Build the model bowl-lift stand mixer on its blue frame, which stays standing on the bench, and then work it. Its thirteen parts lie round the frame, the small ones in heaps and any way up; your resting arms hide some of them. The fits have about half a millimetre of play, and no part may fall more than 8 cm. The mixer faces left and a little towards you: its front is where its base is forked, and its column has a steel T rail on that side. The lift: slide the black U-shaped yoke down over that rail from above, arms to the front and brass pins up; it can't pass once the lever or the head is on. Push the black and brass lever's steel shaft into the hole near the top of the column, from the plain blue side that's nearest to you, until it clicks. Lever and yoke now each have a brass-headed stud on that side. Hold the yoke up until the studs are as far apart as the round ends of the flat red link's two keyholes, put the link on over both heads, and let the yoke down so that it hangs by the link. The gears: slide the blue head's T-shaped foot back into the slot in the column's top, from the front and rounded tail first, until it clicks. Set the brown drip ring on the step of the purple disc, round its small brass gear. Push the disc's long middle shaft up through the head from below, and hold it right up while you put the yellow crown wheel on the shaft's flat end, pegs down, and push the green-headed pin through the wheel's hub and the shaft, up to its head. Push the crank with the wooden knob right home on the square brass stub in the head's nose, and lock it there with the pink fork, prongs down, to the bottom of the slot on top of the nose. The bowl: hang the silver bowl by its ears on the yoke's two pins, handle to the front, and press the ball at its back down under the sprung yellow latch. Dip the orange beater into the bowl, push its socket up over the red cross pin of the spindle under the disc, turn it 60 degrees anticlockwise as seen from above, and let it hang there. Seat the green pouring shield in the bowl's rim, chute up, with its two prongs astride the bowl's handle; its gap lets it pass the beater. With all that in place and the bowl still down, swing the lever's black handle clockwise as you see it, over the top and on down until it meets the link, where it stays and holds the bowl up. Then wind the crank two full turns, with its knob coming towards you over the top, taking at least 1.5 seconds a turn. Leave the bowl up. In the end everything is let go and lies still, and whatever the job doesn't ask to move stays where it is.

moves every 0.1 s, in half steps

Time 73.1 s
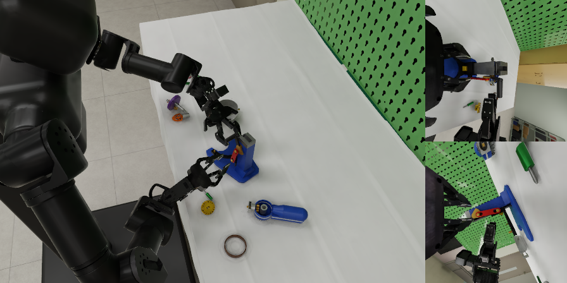C552 R513728409578499563442461571027e451688307 L520736434552550431420500440048e410690496

L491490514
L492490512
L492490512
L494490513
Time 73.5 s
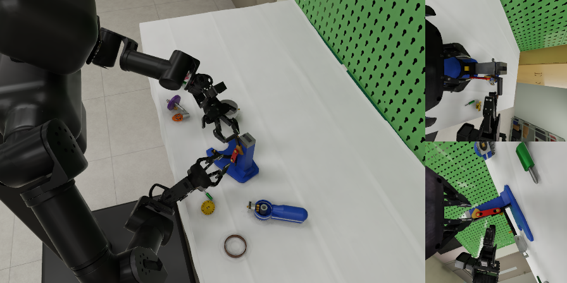C552 R513728409578499563442461571027e451688307 L519734436552550431420500440048e408689498

L494492513
L496494507
L499496504
hold
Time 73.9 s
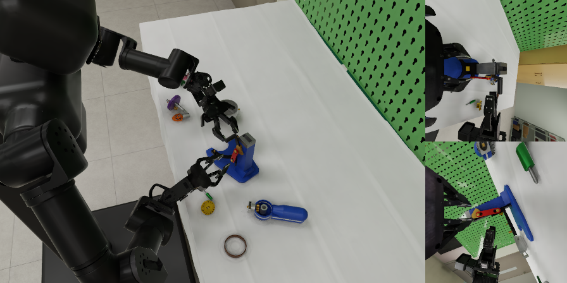C552 R513728409578499563442461571027e451688307 L518733437552550431420500440048e407689499

hold
hold
hold
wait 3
R511506491494504511535 L473498512496494499500
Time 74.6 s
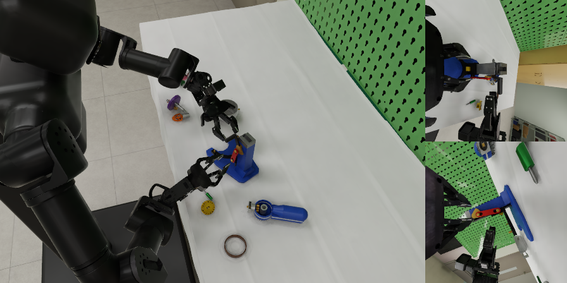C552 R513728409578501562443460572032e451687306 L517733438553549431421500439048e405689499

R525512483489508520534 L445498524494488500500
R529506483490506518523 L435508529494486500500
R529504484489506520506 L433508528494486500500
R532506481487508521500 L429508528492486499500
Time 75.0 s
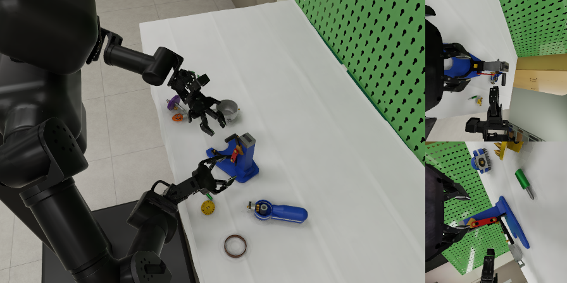C552 R518732405580519557454459579061e454682302 L506732443561544434427497431048e392686504

R531500483490508518500 L434506526494486500500
R532502481490508518500 L433510528493486502500
R532506481487508521500 L429506528492486499500
R533502484490508518500 L433510528493486502500
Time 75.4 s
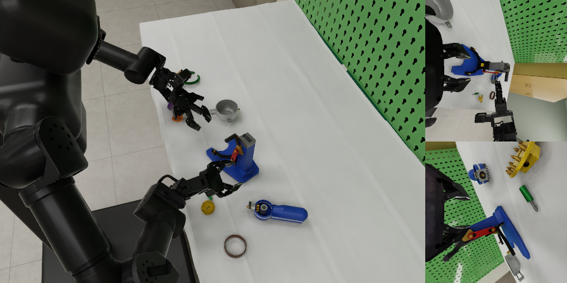C552 R523734400579536549466460585061e458677300 L494731449568540438435494424048e377681507

R533500484490508518500 L430510525493488502500
R532506481487508521500 L429506528494486500500
R533500484490506518500 L431510527495486502500
R533500484490508518500 L430510525493486502500
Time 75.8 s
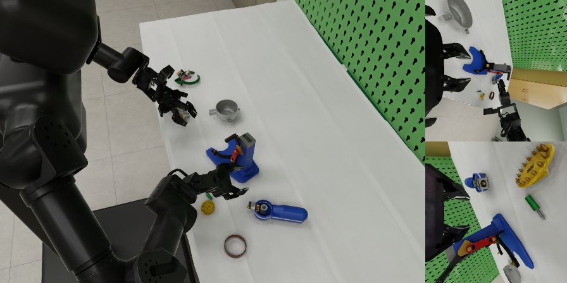C552 R528737396575552541477463590061e462673299 L482731455574536444443491419048e366673510

R534504480487508521500 L428506526491486501500
R533500484490506518500 L430510525493488502500
R541502478489510520500 L458512513497494503500
R543510473484512528500 L482510504
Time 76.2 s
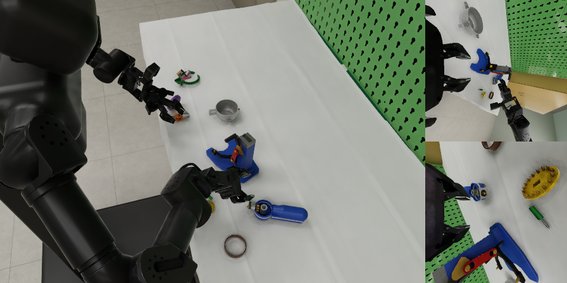C552 R533740392568566532487468594061e466670300 L472732458578534447448488416048e359667511

R551504475482512528500 L497502503
R553502476483512526500
R549506475484512528500
R550506473484512528500
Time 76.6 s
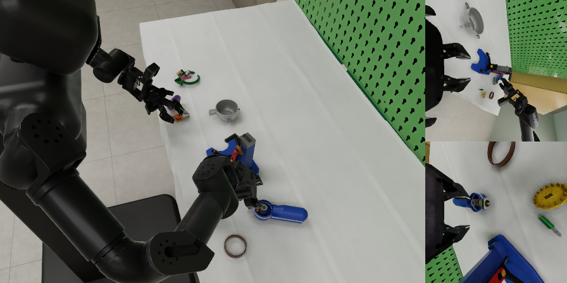C552 R542744385550585514503482598061e474666307 L471732459578534447448487416048e359667511

R536498487491508514500
R531498490492508512500
R524508485489508520500
R532502486490508518500
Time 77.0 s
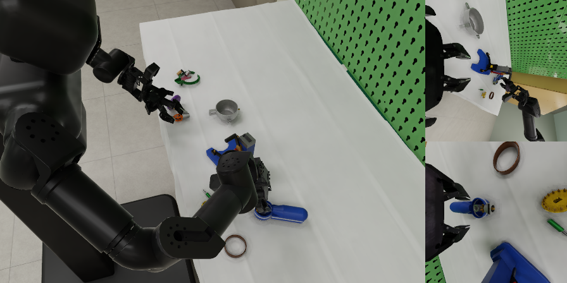C552 R547746381539592505510490599061e479664314 L471732459578534447448487415048e359667511

R522498493495504509500
R516500495496502507500
R511504491494504511500
R515500493494504511500
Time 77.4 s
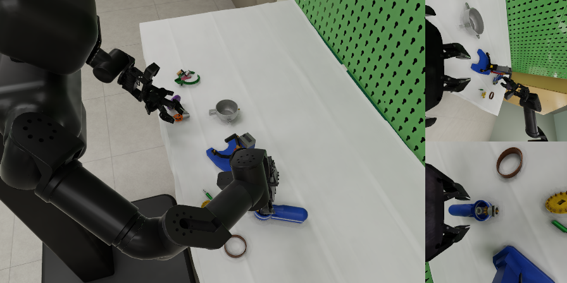C552 R550746379533595500514495599061e482663320 L471732459578534447448487415048e359667511

R515500493495504509500
R515502494496504507500
R513502494495502509500
R510502495496502507500
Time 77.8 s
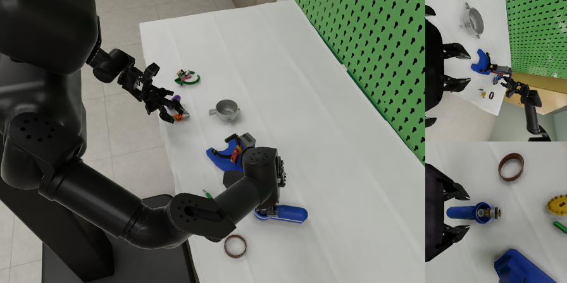C552 R552747378527596496516500599061e484662325 L471732459578534447448487415048e359667511

R509498499
hold
hold
hold
R506524500
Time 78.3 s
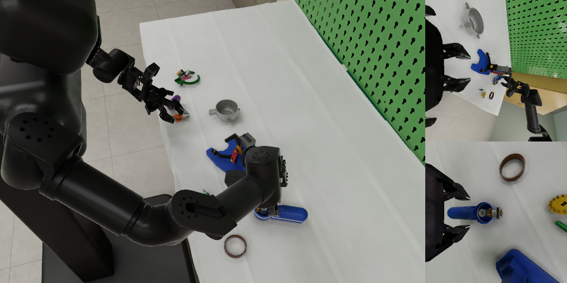C552 R553748378526596496516500599061e485662327 L471732459578534447448487415048e359667511

R511550499
R510556497
R506550496499500504500
R506536496
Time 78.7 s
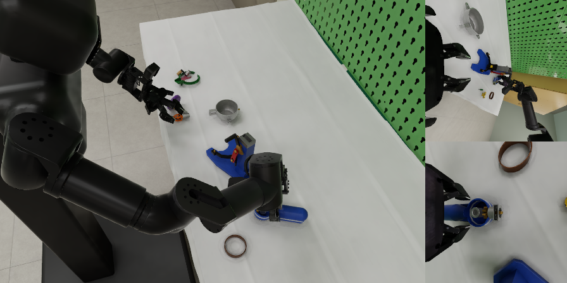C552 R555758377525597496516500599061e485664334 L471732459578534447448487415048e359667511

R507524498
R506510500501500498471
R502502501501500498471
R500500500500500500480
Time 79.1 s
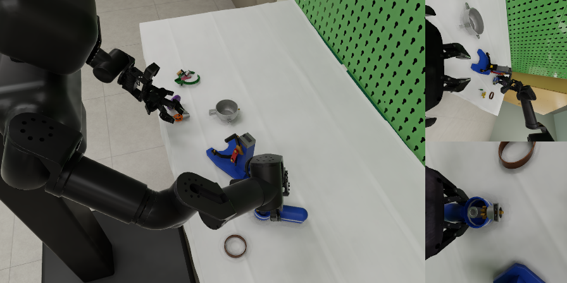C552 R556760377525597496516500599044e485664337 L471732459578534447448487415048e359667511

R500502500500500500488
R500502500500500500488
R498502499500500500488
R500488500
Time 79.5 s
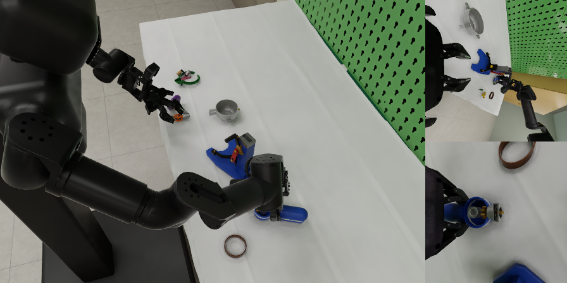C552 R556759377525597495516501599044e485664337 L471732459578534447448487415048e359667511

R500476500
R504454501
R505436504
R509454505
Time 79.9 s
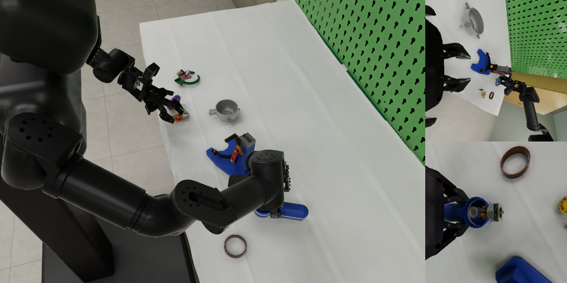C552 R555752377525597495516501599044e486662332 L471732459578534447448487415048e359667511

R509480505
R503494503
R503496503
R504496501
R504496501
R504496501
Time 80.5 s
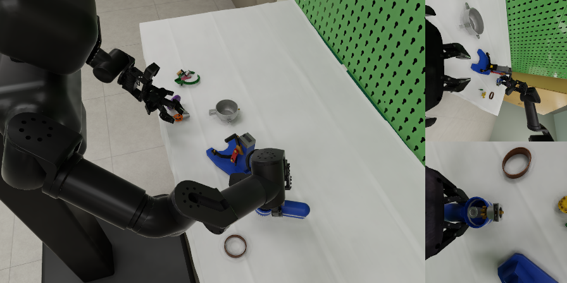C552 R556751377525597495516501599044e486662331 L471732459578534447448487415048e359667511

hold
hold
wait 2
R471466505508502503490
R442432510515504505490
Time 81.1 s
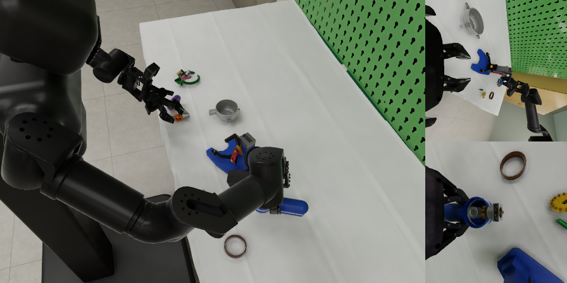C552 R552745378524597498518497598044e484661325 L471732459578534447448487415048e359667511

R430422508520504505490
R425424508520502505490
R425424508519502506490
R428422507517504506490
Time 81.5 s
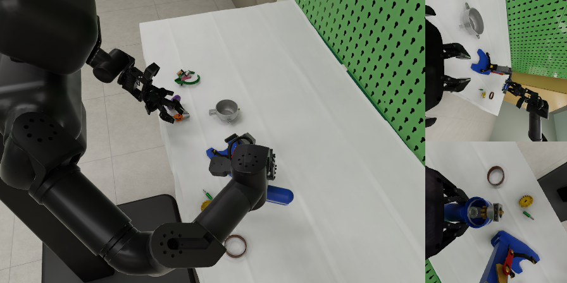C552 R538729380520597511521484596044e478659308 L471732459578534447448487415048e359667511

R428422507517504506490
R427422509517502506490
R428422507518504504490
R428422507518504504490
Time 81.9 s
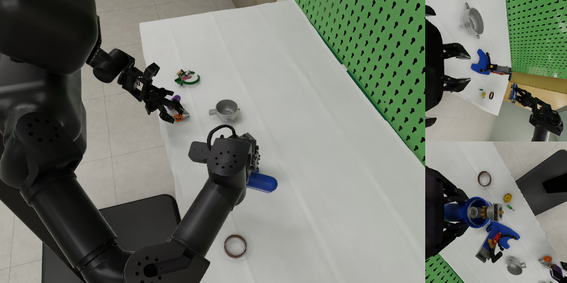C552 R523712383517596524525472593044e472654296 L471732459578534447448487415048e359667511

R426424506517502506490
R428422507517504506490
R458456505509502503490
R487490502
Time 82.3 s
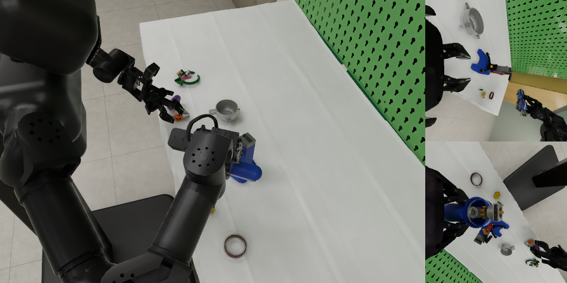C552 R513699384515593532528465589044e467650289 L471732459578534447448487415048e359667511

R496504499
R496504499
R496504499
hold
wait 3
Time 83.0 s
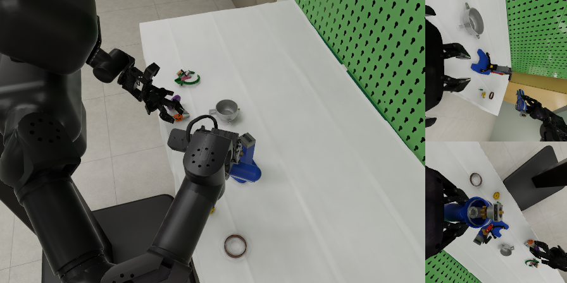C552 R512700384515593532528465589044e467650289 L471732459578534447448487415048e359666511

L477496518501498496528
L454492535504496493528
L438502546506496496519
L454506531504498499505
